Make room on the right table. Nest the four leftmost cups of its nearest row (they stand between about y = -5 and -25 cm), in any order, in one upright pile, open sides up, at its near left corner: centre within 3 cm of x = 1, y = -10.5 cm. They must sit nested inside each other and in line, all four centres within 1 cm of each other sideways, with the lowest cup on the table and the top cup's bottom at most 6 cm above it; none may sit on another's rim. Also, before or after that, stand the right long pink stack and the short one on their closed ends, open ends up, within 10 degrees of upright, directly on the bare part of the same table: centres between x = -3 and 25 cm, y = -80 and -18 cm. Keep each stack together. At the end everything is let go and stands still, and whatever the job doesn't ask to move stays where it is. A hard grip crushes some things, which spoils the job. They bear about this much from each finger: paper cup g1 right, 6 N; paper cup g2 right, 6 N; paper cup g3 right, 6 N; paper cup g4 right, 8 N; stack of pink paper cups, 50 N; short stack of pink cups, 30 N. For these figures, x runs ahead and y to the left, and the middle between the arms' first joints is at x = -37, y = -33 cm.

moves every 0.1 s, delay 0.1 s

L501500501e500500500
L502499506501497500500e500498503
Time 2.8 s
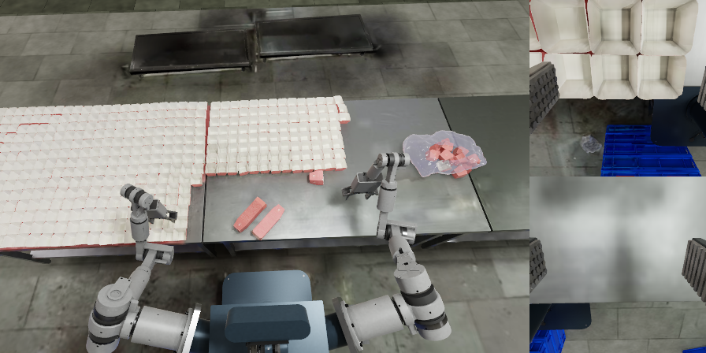C565 R600787356501600497600499502082e613756310 L390785331502600498600498502083e385763295

L506500512501493499500e500497504
L509501517501491499500e499495506
L511502522501489498500e499494507
L514502525501486497500e500493508
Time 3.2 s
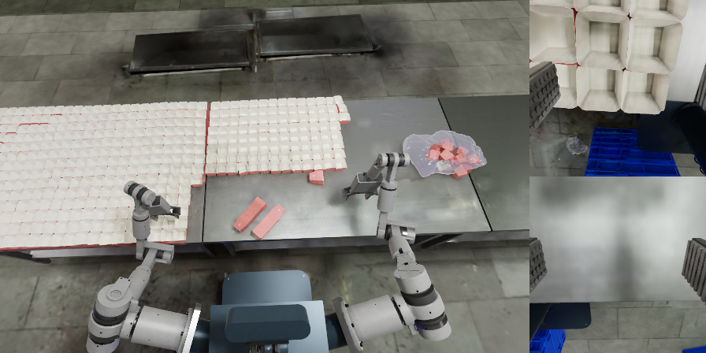C565 R600787356501600496600499502082e613756310 L393786336504600500599496513082e385762296

L517502527501484497500e500493509
L519503530501483497500e499492510
L521504531500481496500e499491511
L522505532500479496500e500490511
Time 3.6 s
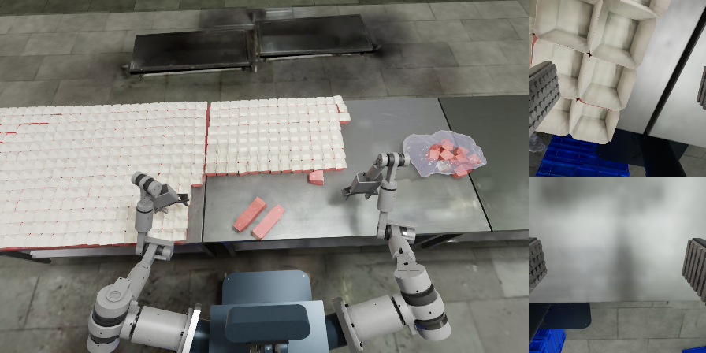C565 R600787356501600496600499502082e613756310 L402788349510599503592490537082e385760299

L522505534500478495500e500490511
L522506533499477494500e500490511
L521506533498476494500e500489512
L521506532497476494500e500488512
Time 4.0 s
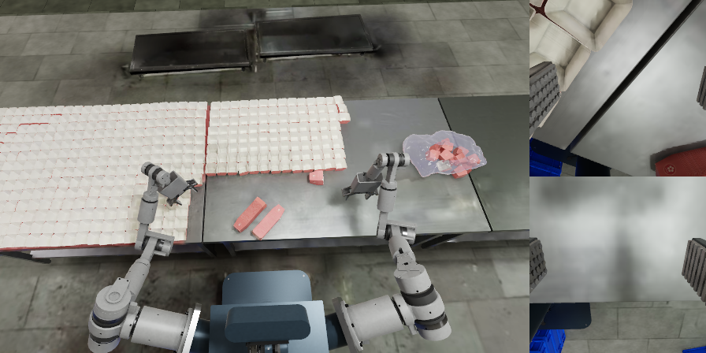C565 R600787356501600496600499502082e613756310 L412792363518598506572483567082e385756303

L520506531497475494500e500489511
L517505530497475494500e500489510
L515505529497476494500e500489510
L513505528497477494500e500490509
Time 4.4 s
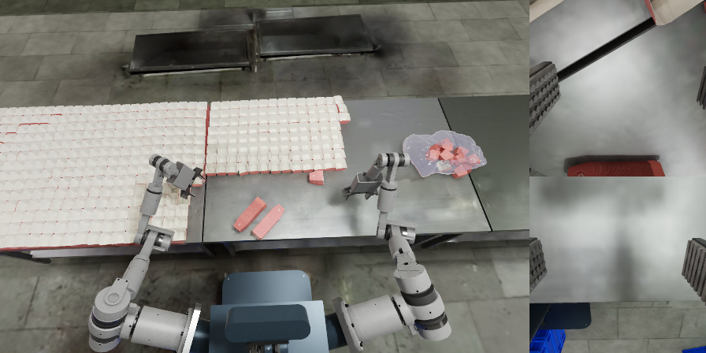C565 R600787356501600496600499502082e613756310 L421795377525596510539480590082e385752308

L510504526497478494500e500490509
L508503524497480495500e500490508
L506503521497482496500e500491508
L504502518497485496500e500492506
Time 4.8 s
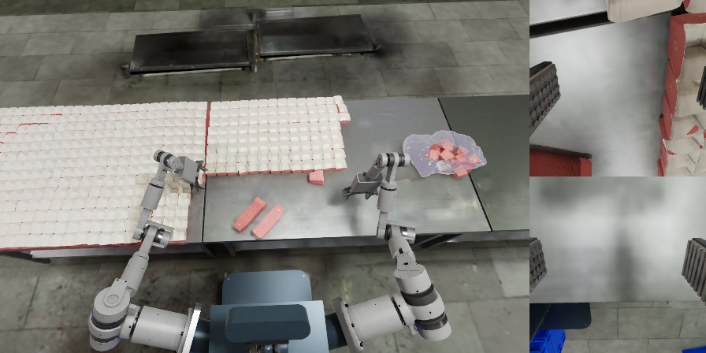C565 R600787356501600496600499502082e613756310 L427798387531594514506483598082e385748310

L502501515498488497500e500493505
L501500511499491498500e499495504
L499499507499495499500e499497503
L498499504e500497502
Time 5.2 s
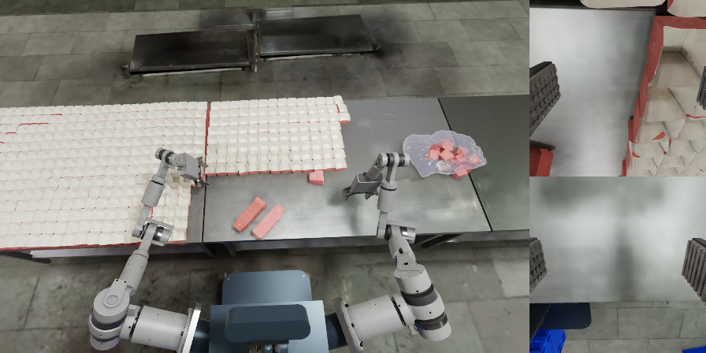C565 R600787356501600496600499502082e613756310 L428799393533593516490486599082e385746312

L498498502
L498498502
L498498502
L498498501
L499499501
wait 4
L500502503500501500460
L501505506500503500460
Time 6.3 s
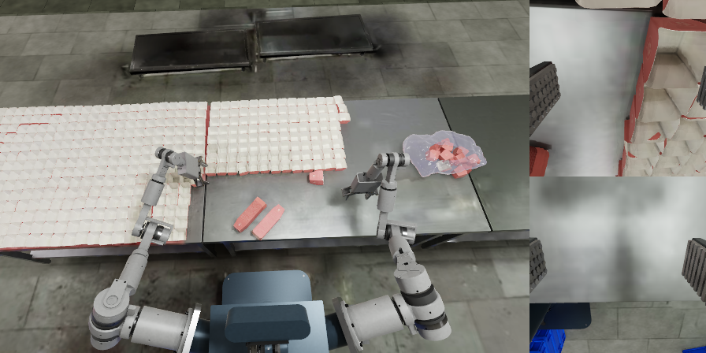C565 R600787356501600496600499502082e613756310 L428799394533593517489487598078e385745313

L501505506500504500460
L501505506500504500476
L502505506500504500500
L502506506500503500500
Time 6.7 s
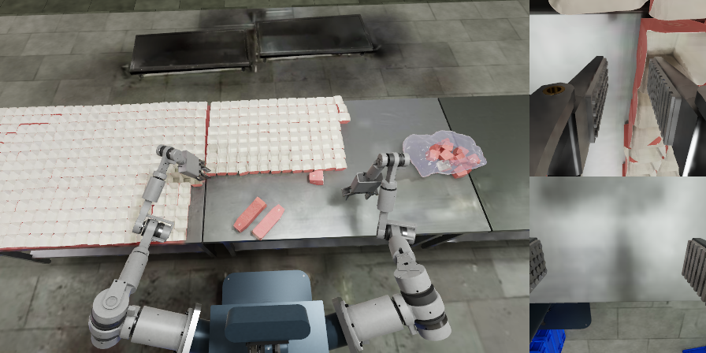C565 R600787356501600496600499502082e613756310 L428801396534593515494486599027e387743315

L502508505
L501510504
L502511504
L502511503
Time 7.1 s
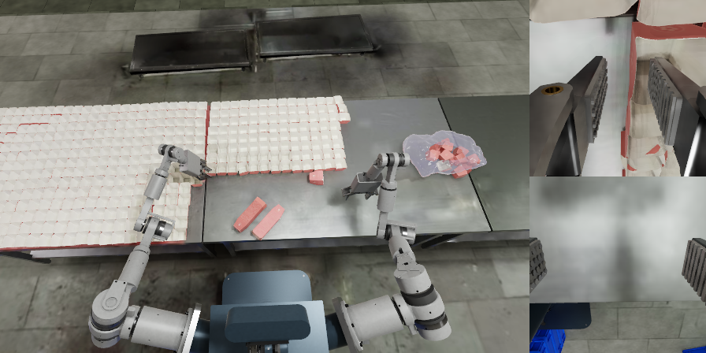C565 R600787356501600496600499502082e613756310 L429805399534593514496486599028e388742316

L502506501500501500479
L500501500500501500479
L500499501500500500486
L500500500500500500505
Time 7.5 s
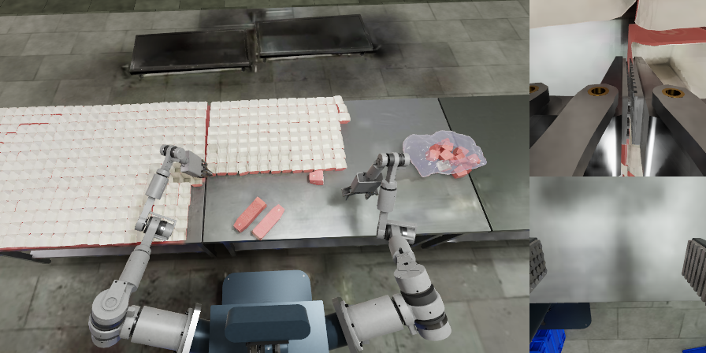C565 R600787356501600496600499502082e613756310 L429807399534593514497486599002e389742317

L500500500500500500505
hold
L500495497
L499490494
L499489493
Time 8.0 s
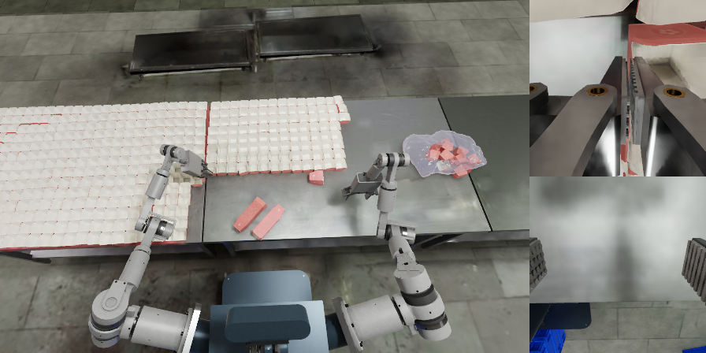C565 R600787356501600496600499502082e613756310 L430805398534593514497486599002e389742316

L499490493
L498489493
L498489493
L499489494
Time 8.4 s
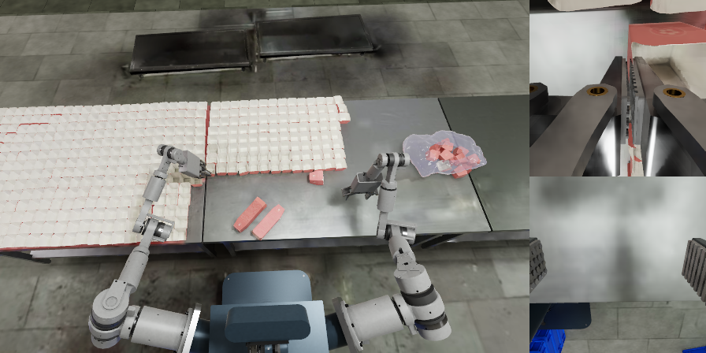C565 R600787356501600496600499502082e613756310 L429800395534593514497486599002e387743315

L499489493
L499494496
hold
hold
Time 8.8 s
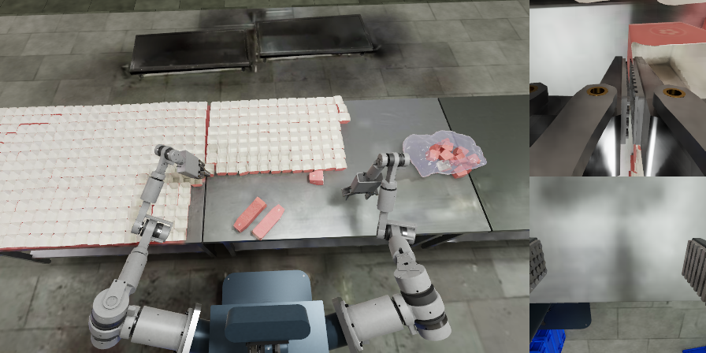C565 R600787356501600496600499502082e613756310 L429797393534593514497486599002e385744314

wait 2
L501501498e500502499
L503503490500501500500e499507494
L505506479500503501500e497514488
L507510468499504501500e496520482
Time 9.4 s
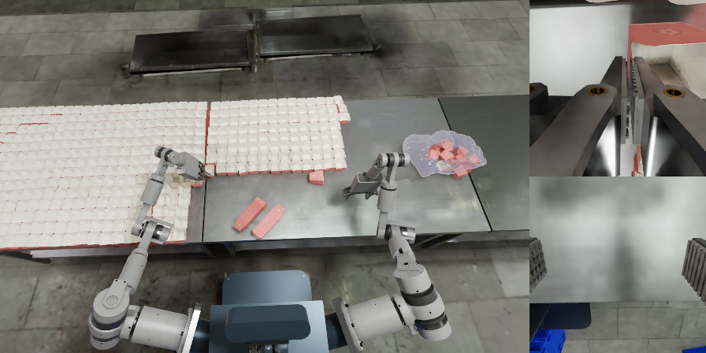C565 R600787356501600496600499502082e613756310 L429797390534593514498486599002e385746312

L508511459499504501500e495524477
L509511451500505501500e493528471
L509511445500506500500e493528467
L508509441499505500500e493528464
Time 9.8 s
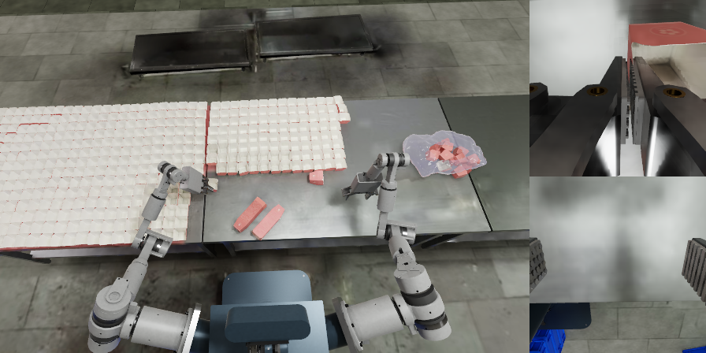C565 R600787356501600496600499502082e613756310 L434801371534593511505486599002e383756302

L506506439499504500500e494526463
L505503440500504499500e494524462
L504500444501504498500e494521463
L502499449500503499500e495517466
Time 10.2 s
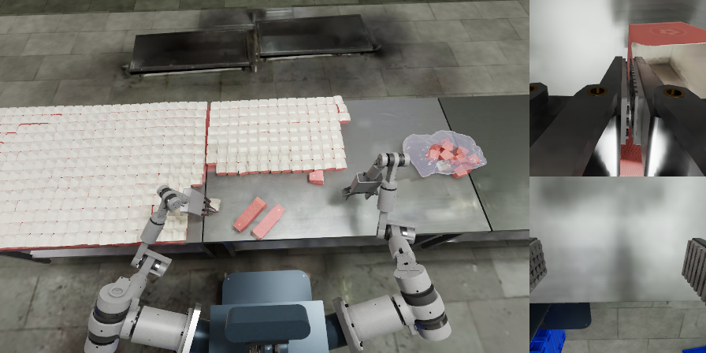C565 R600787356501600496600499502082e613756310 L437802346535593509512486598002e381766287

L501497458500502499500e497512473
L500498468e497509478
L500499481e498505486
L500500493e499502494
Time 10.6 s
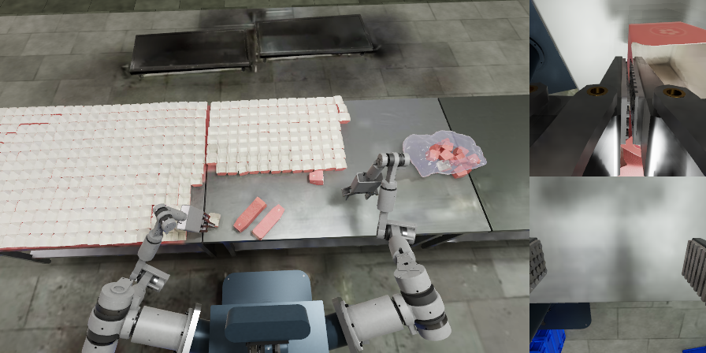C565 R600787356501600497600499502082e613756310 L438801330537593508514486598002e380771276

hold
hold
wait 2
L500505500
L500510500
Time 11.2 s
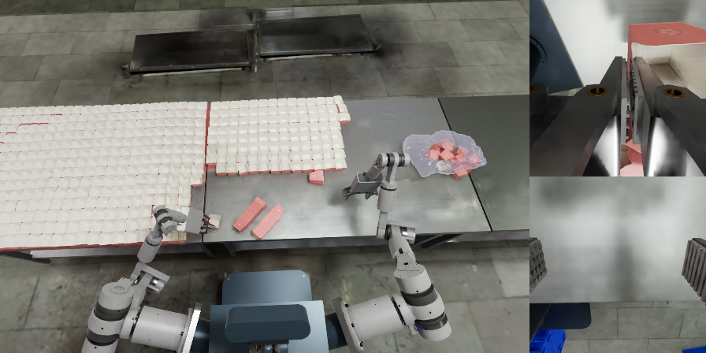C565 R600787356501600497600499502082e613756310 L438802329537593508514486598002e380772275

L500511499
L500510499
L500506500
L500502500500501500528
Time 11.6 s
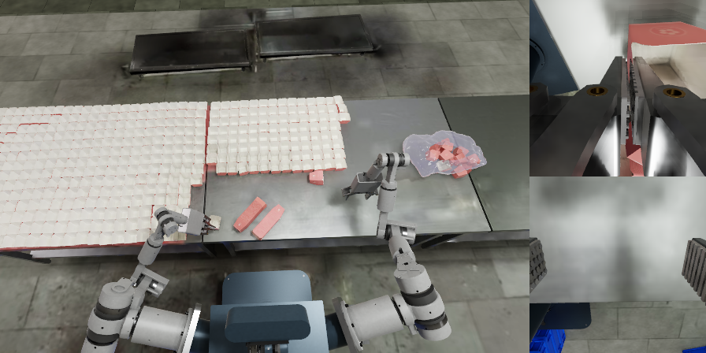C565 R600787356501600497600499502082e613756310 L438805329537593508514486598002e379773272

L500500500500501500528
L500500500500500500520
hold
hold
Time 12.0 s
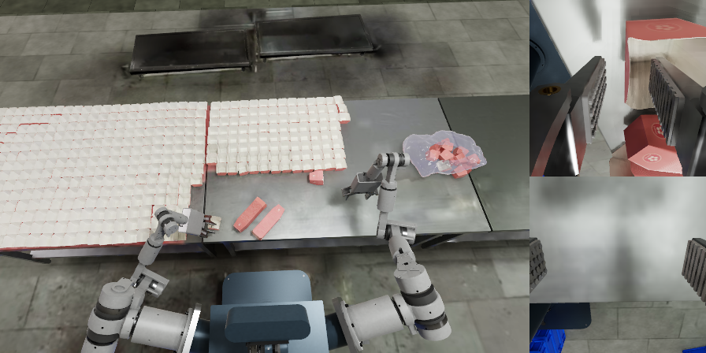C565 R600787356501600497600499502082e613756310 L438806329537593508514486598029e379773272

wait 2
L498496499
L497491499
L497489499
L497489499
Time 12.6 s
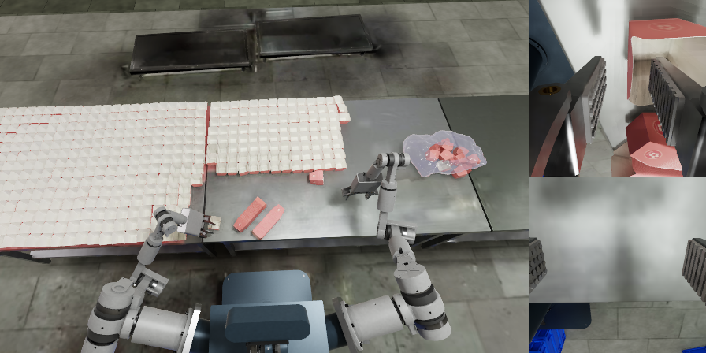C565 R600787356501600497600499502082e613756310 L437804328536593507514486598029e379772273

L497489500
L497489500
L497489500
L497489499
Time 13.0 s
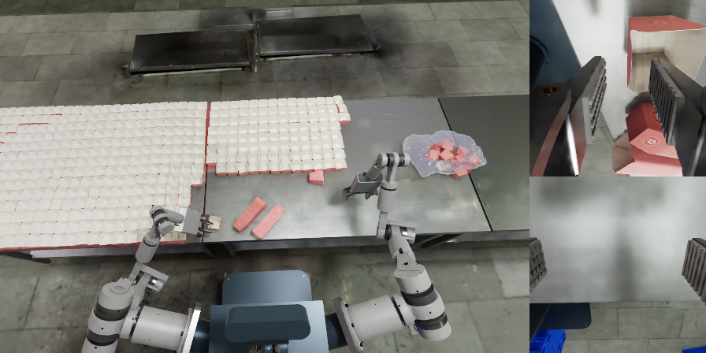C565 R600787356501600497600499502082e613756310 L436799328536593507514486598029e379771275

L499494500
hold
hold
hold
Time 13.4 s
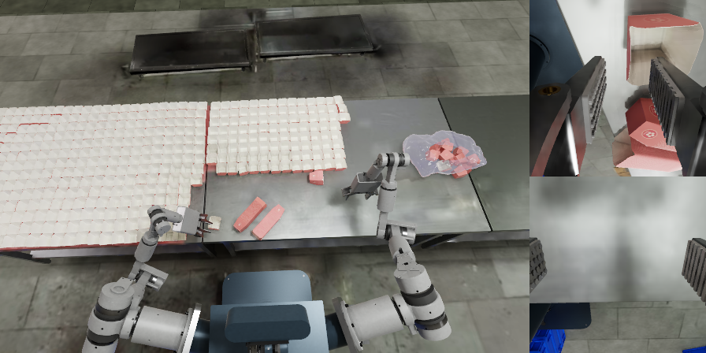C565 R600787356501600497600499502082e613756310 L436797328537593508514486598029e379771277

L500500503e501499502
L502501510e502497507
L505502520e504495514
L507503530499499500500e506492520
L508504538499498500500e508489525
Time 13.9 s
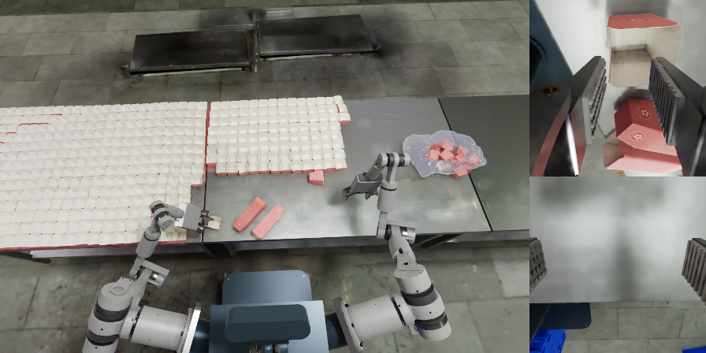C565 R600787356501600497600499502082e613756310 L437798334537593507514487598029e380769281

L509502544500498500500e509486528
L509501548499498500500e510483531
L508500552500497501500e511480533
L507499554500496501500e512478533
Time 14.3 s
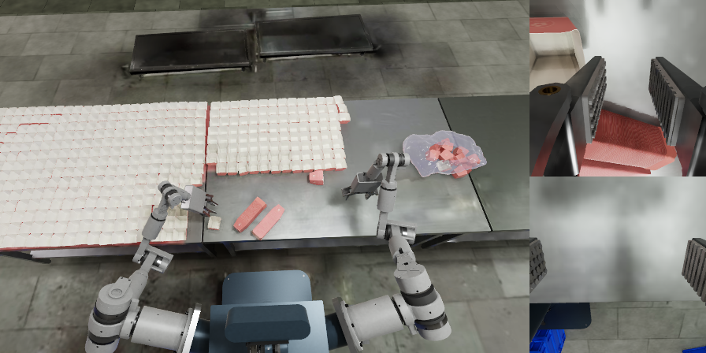C565 R600787356501600497600499502082e613756310 L440799353536593507511488599029e383763293

L505498553500497500500e513477532
L503496552501497500500e513475530
L502495549501496500500e512474528
L501494544501496500500e512474525
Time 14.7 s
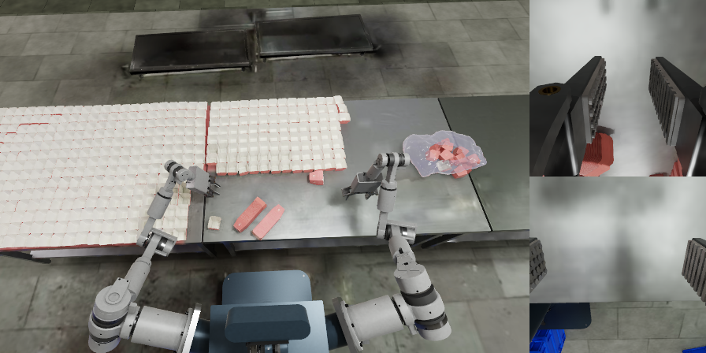C565 R600787356501600497600499502082e613756310 L441799376535593510506488599029e388753306

L500493540500496500500e511475523
L499493533500497500500e510477519
L498494526501498500500e508482514
L499496519e506487510
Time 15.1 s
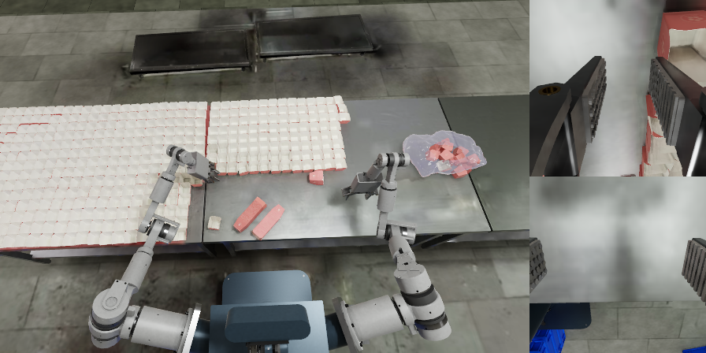C565 R600787356501600497600499502082e613756310 L440797392535593512501487599029e392744315

L499497511500499500500e503492506
L500498504e501497502
hold
hold
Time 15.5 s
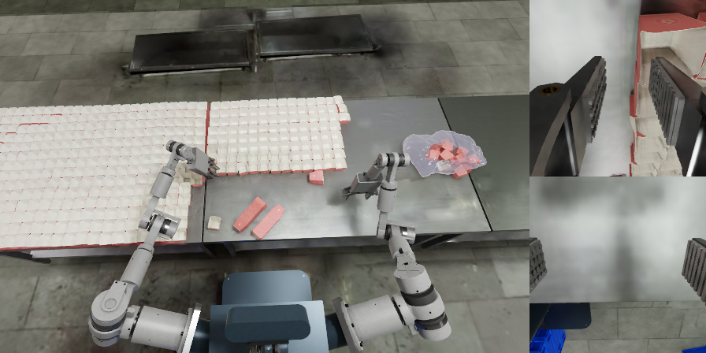C565 R600787356501600497600499502082e613756310 L440796396535593513500487599029e393740318

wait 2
L502505502
L503510503
L504512503
L504511504
L504511504
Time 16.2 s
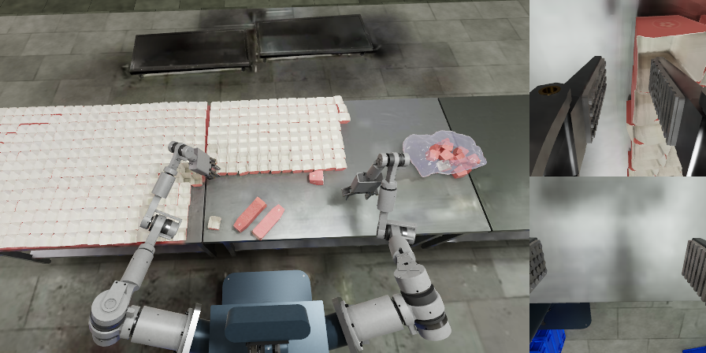C565 R600787356501600497600499502082e613756310 L441800398535593513499487599029e395740318

L504512504
L504512503
L504511503
L502506502
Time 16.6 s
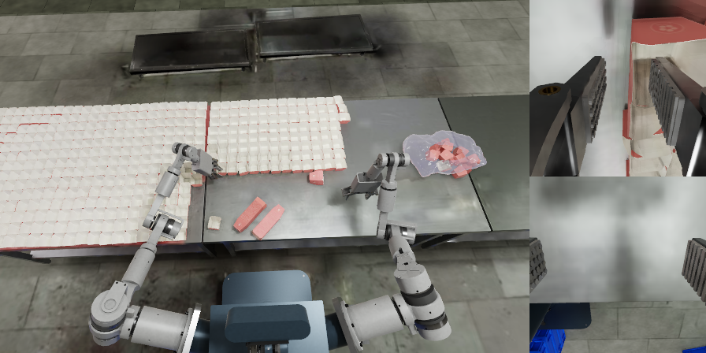C565 R600787356501600497600499502082e613756310 L443805399535593513499487599029e397740319

L501501500500501501477
L500500500500500500477
L500500500500500500486
L500501499500500500505
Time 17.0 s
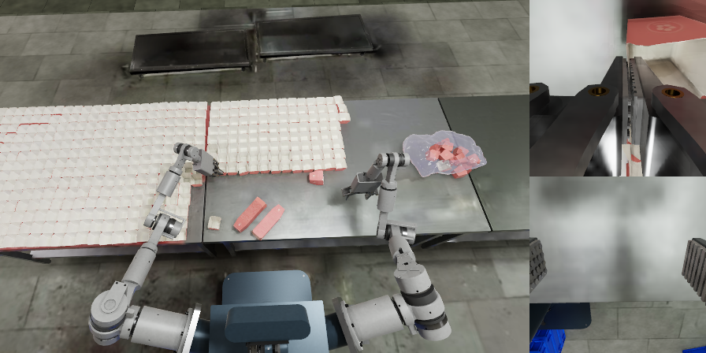C565 R600787356501600497600499502082e613756310 L443806400534593513500487599001e398739319

L500500500500500500506
L500500500500500500505
L500500500500500500505
hold
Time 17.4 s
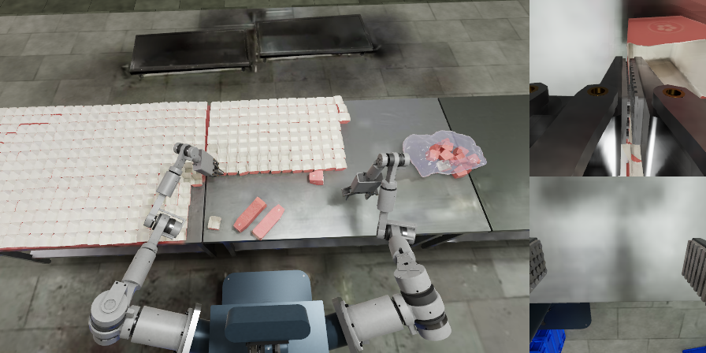C565 R600787356501600497600499502082e613756310 L443806400535593513500487599002e398740319

L500495497
L500490494
L500489493
L499489493
L498489493
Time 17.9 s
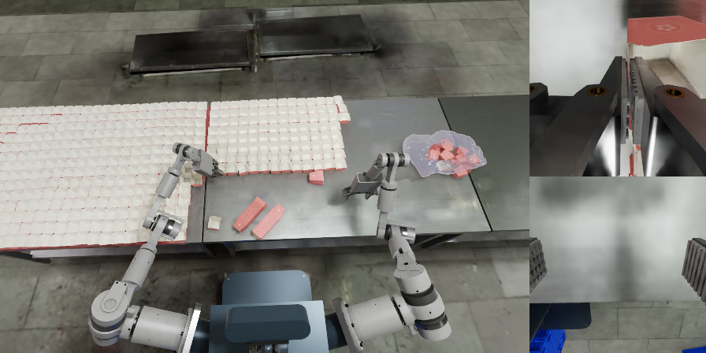C565 R600787356501600497600499502082e613756310 L443802397534593513500487599002e396741318

L499490493
L499490493
L499490493
L499494496
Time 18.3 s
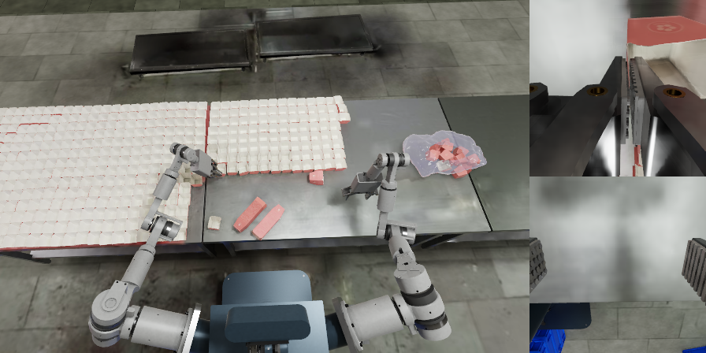C565 R600787356501600497600499502082e613756310 L443798394534593513500487599002e395742317

hold
hold
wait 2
L500500498e499502498
L501500491500501500500e497507495
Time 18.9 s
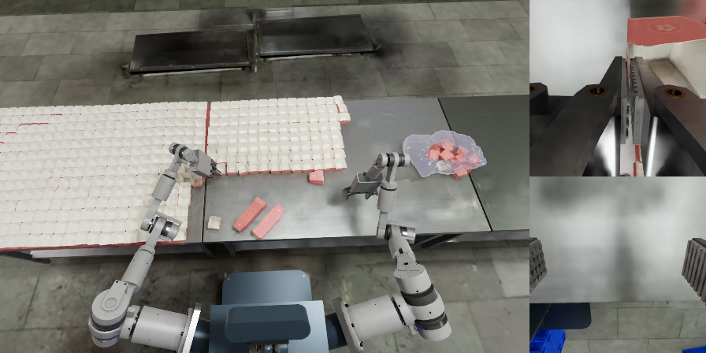C565 R600787356501600497600499502082e613756310 L443797393534593513500486599002e394743316

L503500482500502500500e495512490
L503501473500503499500e493517486
L503501465500503499500e491521482
L501501458499503500500e491522479
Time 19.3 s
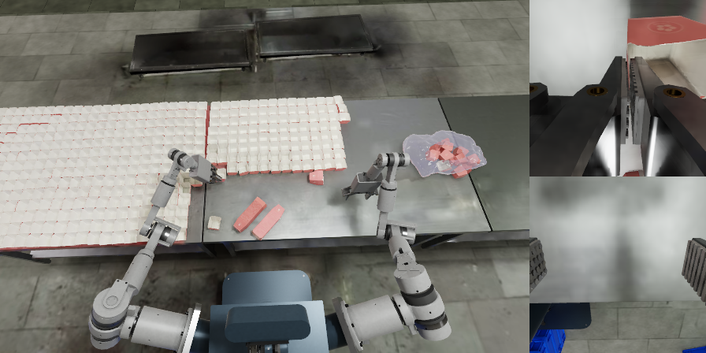C565 R600787356501600497600499502082e613756310 L444796384535593512503486599002e392748312

L499499453499504500500e490523476
L498498450500504500500e489524473
L495499447500504500500e489524471
L493497446501503500500e489523470
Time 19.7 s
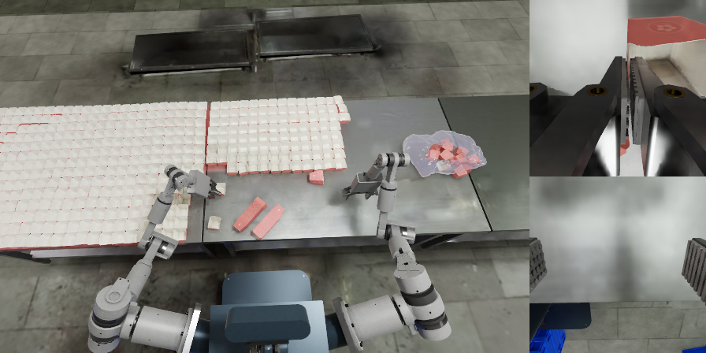C565 R600787356501600497600499502082e613756310 L444795364536593509508487599002e388758301

L492496448501502499500e489521470
L491497452500502500500e491517472
L490497457501502500500e492514475
L491496464e493512478
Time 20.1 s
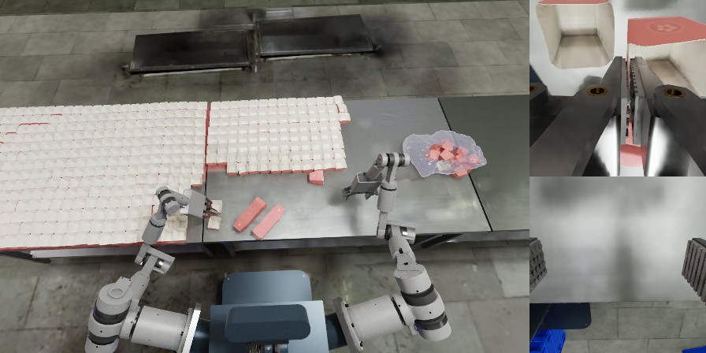C565 R600787356501600497600499502082e613756310 L441793342536593509512486598002e384766290

L493497473501501500500e495508484
L496499485e497504491
L499500495e499501497
hold
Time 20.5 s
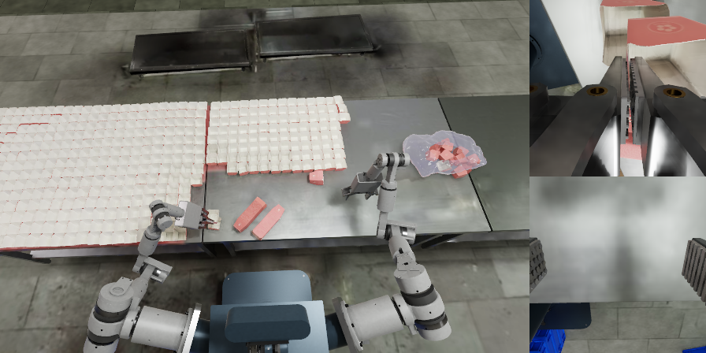C565 R600787356501600497600499502082e613756310 L438792332536593510513485598002e382769283

hold
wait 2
L500503496
L501506492
L501508492
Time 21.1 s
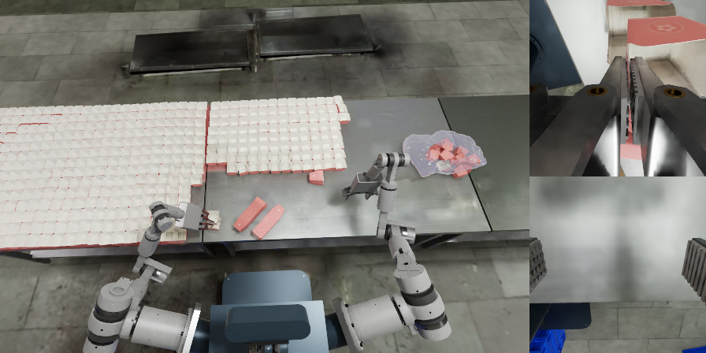C565 R600787356501600497600499502082e613756310 L439793331536593509513485598002e382769282

L501509493
L501510495
L500510497
L500510499
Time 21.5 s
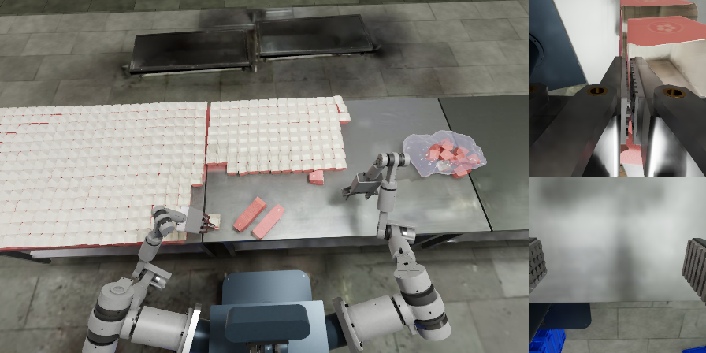C565 R600787356501600497600499502082e613756310 L439796328537593510513485598002e382771277

L500510500
L500510499
L500509499
L499506499
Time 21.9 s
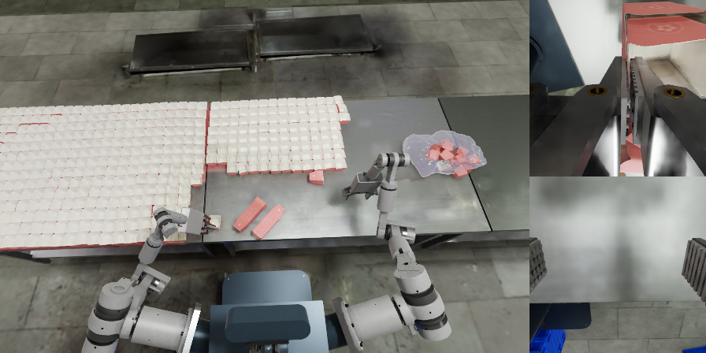C565 R600787356501600497600499502082e613756310 L439800328537593510513485598002e381772275

L500502500500500501528
L500500500500500501528
L500500500500501500520e495499500
Le495499500
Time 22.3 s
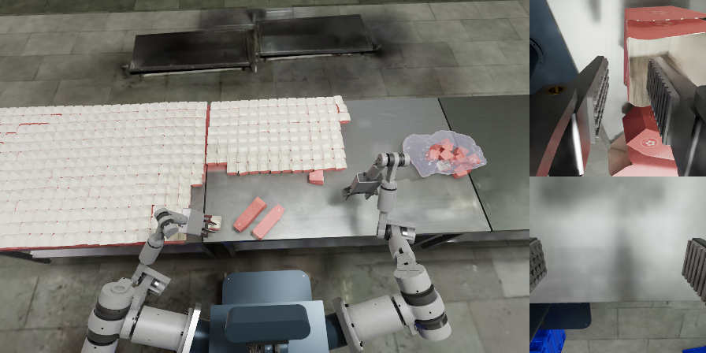C565 R600787356501600497600499502082e613756310 L439802328536593510513485598027e381773274

hold
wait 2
L499495499
L496489498
L496488498
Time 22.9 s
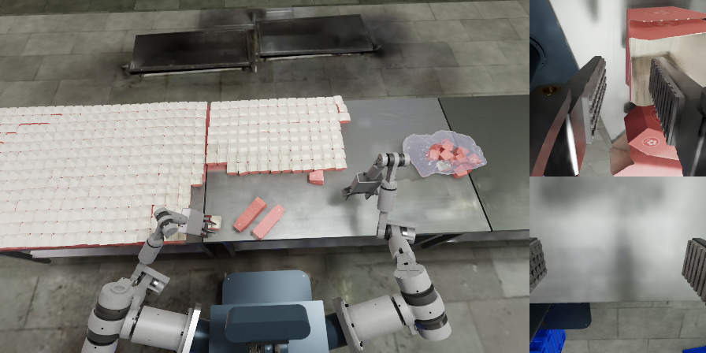C565 R600787356501600497600499502082e613756310 L439801328536593509514485598029e380772275

L496488499
L496488498
L497488498
L498493500
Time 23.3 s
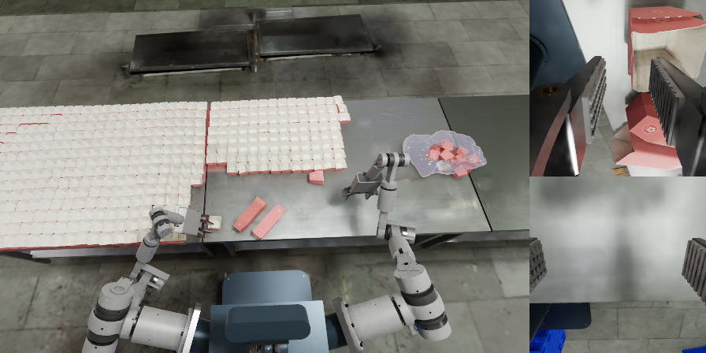C565 R600787356501600497600499502082e613756310 L437795327536593509514485598029e380771277

L499498501
hold
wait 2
L501500503e500500501
L504501510e503498505
